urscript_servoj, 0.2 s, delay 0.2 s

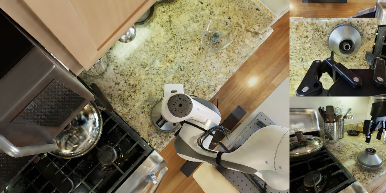R joints 3 -13 23 -146 7 135 17, 395 187 142, 0 1 -100, -2 100 1, 78. Camera 403 317 1343, 9 -9 -99, -69 -72 0
servoj([0.0469, -0.2326, 0.3964, -2.5533, 0.1289, 2.3524, 0.3051])
rq_move(28)

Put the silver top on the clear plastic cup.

servoj([0.0406, -0.1990, 0.4126, -2.5532, 0.1016, 2.3810, 0.3590])
rq_move(29)
